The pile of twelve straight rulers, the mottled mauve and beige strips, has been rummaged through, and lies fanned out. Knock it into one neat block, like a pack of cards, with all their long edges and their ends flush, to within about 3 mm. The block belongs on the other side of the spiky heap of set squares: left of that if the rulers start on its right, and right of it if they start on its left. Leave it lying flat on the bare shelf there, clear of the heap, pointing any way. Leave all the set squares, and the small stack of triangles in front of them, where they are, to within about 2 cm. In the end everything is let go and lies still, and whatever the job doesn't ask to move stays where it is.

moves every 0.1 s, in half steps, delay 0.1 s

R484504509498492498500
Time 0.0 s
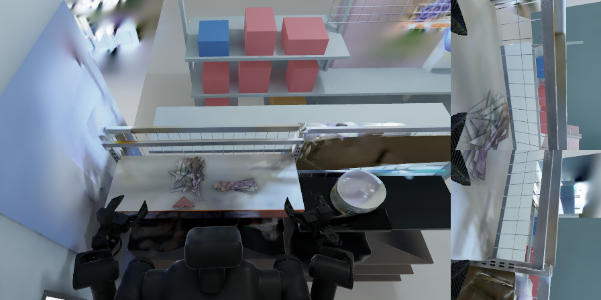C556 R564756371472525593596498529095e563780246 L400762371525529592597499474095e403779241

R469508517496482496500
R451514526494472492500
R440516533492468490500e590470534
R457510524494478492500e569472525
R461512524494476490500
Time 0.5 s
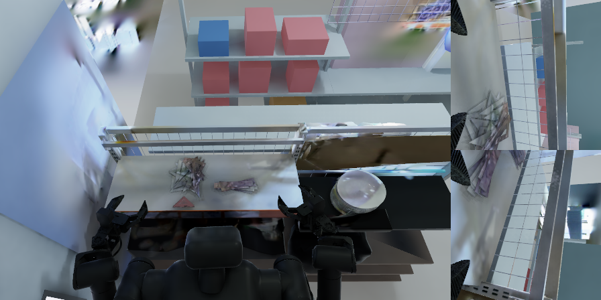C556 R554759376457531585589495546095e575776252 L400762371525529592597499474095e403779241

R445516529494468492500
R461510522496478494500
R465510520494476492495
R453514522492468490495
R449514526493464488494
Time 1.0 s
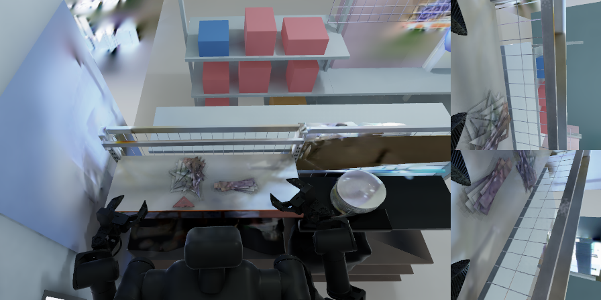C556 R543762381441538571575493566093e588770262 L400762371525529592597499474095e403779241

R447516525493462488500
R451516524493462488500
R455514522493464488500
R459512520493464486500
R463512518493464486500
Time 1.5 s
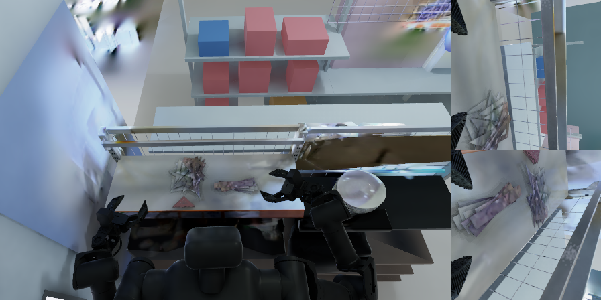C556 R529767386425549544547493588088e600758281 L400762371525529592597499474095e403779241

R467510516495464488495
R469508515494466490495
R481502513498480492500
R484500509498482494500
R482506501494476494500
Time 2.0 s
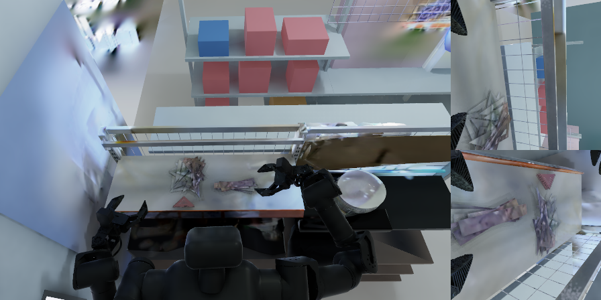C556 R522770388421558520521495598084e601750298 L400762371525529592597499474095e403779241

R480506505496478494500
R488498507500488496500
R490498506498490498500
R490504502498488496500
R486504501498486496500
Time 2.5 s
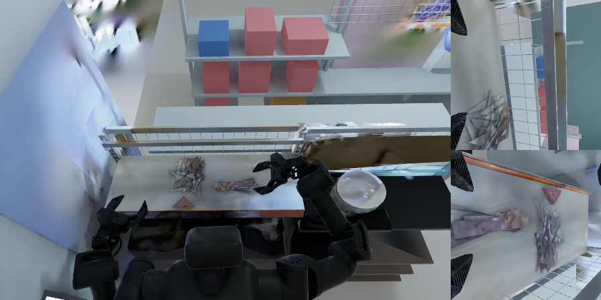C556 R518772388422562506506498600083e598748307 L400762371525529592597499474095e403779241

R488502501496486496500
R488502503496486498500
R490500504500490498500
R496500504
hold
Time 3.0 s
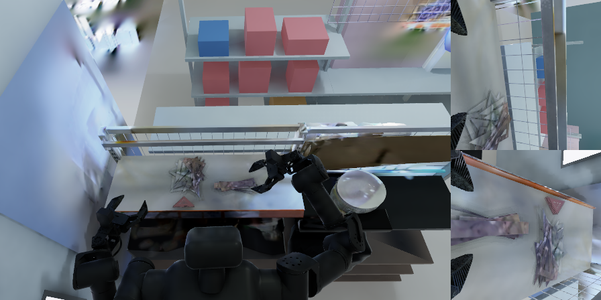C556 R516773388424564497496500600083e595748313 L400762371525529592597499474095e403779241

hold
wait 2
R480508501500502500500
R460516502
R440524499500504500500
R434528499500506500500
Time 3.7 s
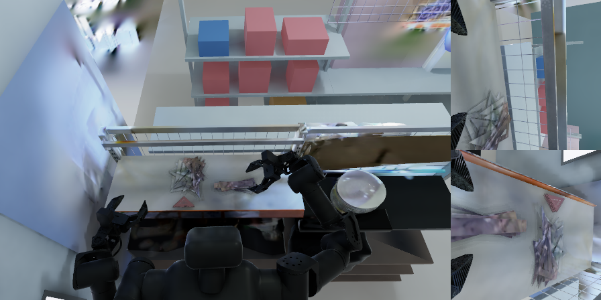C556 R511775389424565499498499600083e593749314 L400762371525529592597499474095e403779241

R442522495
R444526495498502502500
R442532501
R446530495
R456528496
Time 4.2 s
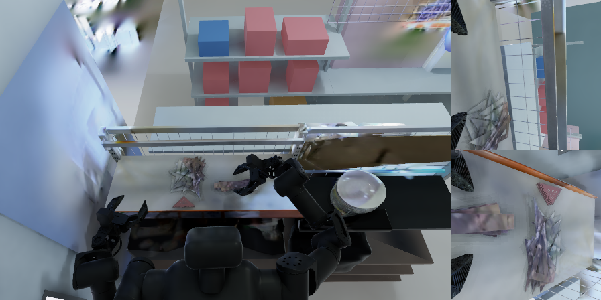C556 R496782390423564501501499600083e586755317 L400762371525529592597499474095e403779241

R464526498
R470524499
R476520499
R482516499
R484514499
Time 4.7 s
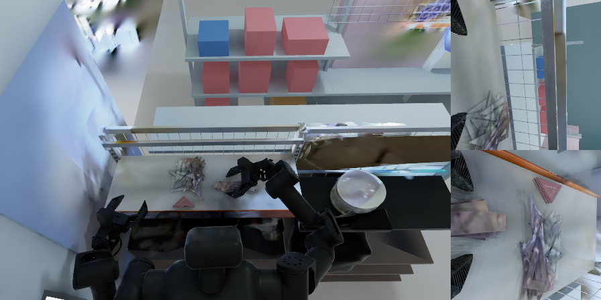C556 R489787390423564500500500600083e581758319 L400762371525529592597499474095e403779241

R488512499
R492512500
R494514500
R494516500
R494514498
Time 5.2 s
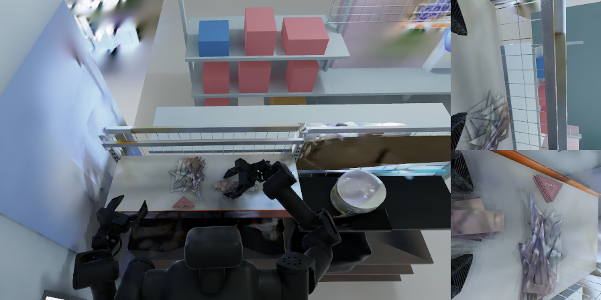C556 R486789390423564500500500600083e580759319 L400762371525529592597499474095e403779241

R496510498
R500504500
R500502500
hold
hold
R506498500500502500480 L514502505496506506495
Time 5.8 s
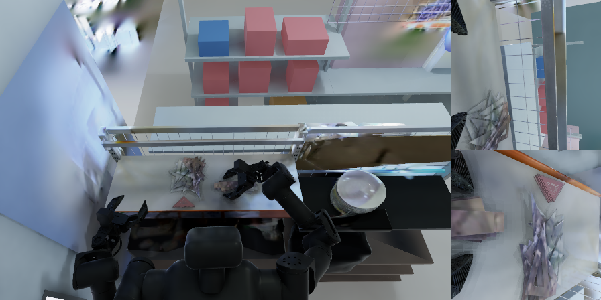C556 R486790389423564500500500600083e579760319 L400762371525529592597499474095e401778242

R512492501500502500480 L530502507491512512495
R516492499500500500466 L551498512489522517488
R516494499500500498475 L561498517487528521490e399468563
R512496501500500498460 L565498519485528523485e392458583
R512498503500502498461 L561502519483528525489
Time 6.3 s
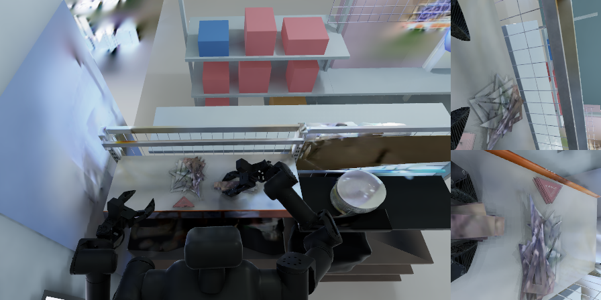C556 R487788389423564500500499600047e581759318 L411764373535542584591508458083e386774253

R510500502500502498470 L561498519485528525486
R508502502498502498485 L561494521487528523490
R504504500498502500518 L561492523487528523486e438428625
R500504500498500500518 L561494523487528523489e440404621
R508506500500500500534 L555496523485528525485
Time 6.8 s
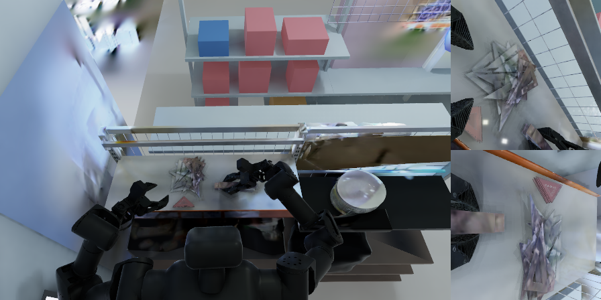C556 R488788389423564501501500600035e581759318 L428765377543562565574517435064e368760282

R514506499500500500525 L557498521485528525489
R544506498500500498524 L553494523487526523485
R566504499500500498514 L549494522487524521490e503398594
R560504503498502500508 L533494518491516516493e507426564
R560508499 L537494518491518518490
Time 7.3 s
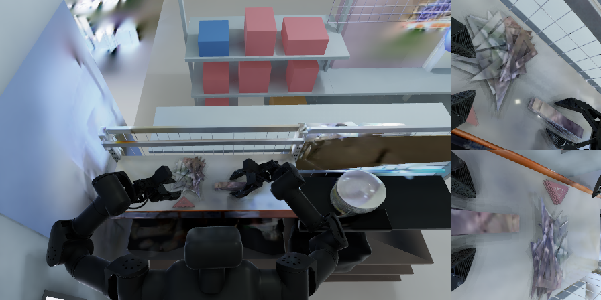C556 R496789389423564501501499600071e585758315 L442767381543578545553518417045e364735309

R568508497 L553498517487524521491
R556506501498502498485 L563498519485528523486
R534500500500502498485 L559500521485528525490
R518496499500500500474 L559510519485528525485
R514498499498500500481 L559518519485528525489
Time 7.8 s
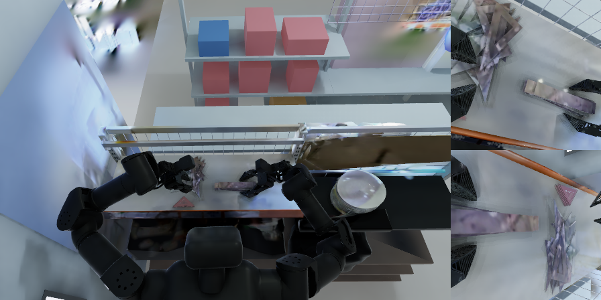C556 R507789389423564501501499600059e590756311 L456768384535591524530514406028e376718328

R510500500498500498460 L553526517487524523485
R510500502500502498464 L543526516489520519490e570434539
R510502502500502498474 L533524512489516515494e559444527
R508506500500502498486 L521518515493512514493
R506506500500500498486 L519516511495510512494
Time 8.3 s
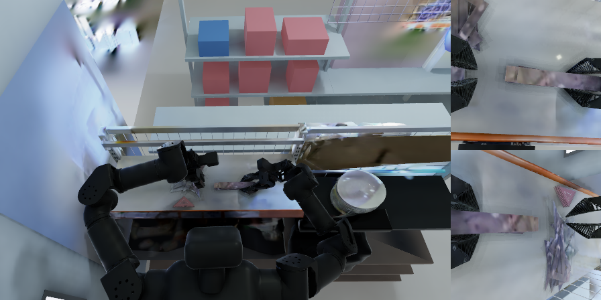C556 R508787389423564501501499600028e591755311 L469774387523597507509505401012e392703340

R506506500498500498486 L516516507496508510500
R506506500 L514512505496506506500
R506506500 L510510504496504504500
R504504500 L508508504498504504500
R504504500 L508508504498504504500e522482505
